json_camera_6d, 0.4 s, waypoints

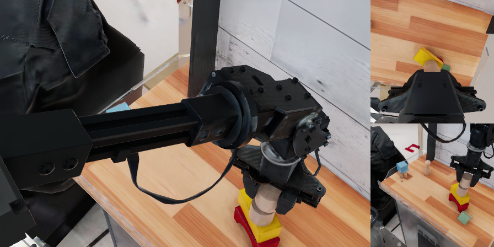R 91 74 556, 2 54 84, 85 43 -30, 29. Camera 617, 0 -57 -82
{"arm": {"position": [0.091, 0.074, 0.556], "rotation": [0.528, -0.720, 0.451, 0.849, 0.432, -0.303], "gripper": 0.029}}

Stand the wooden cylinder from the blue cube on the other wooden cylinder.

{"arm": {"position": [0.089, 0.076, 0.560], "rotation": [0.530, -0.709, 0.465, 0.848, 0.439, -0.297], "gripper": 0.022}}
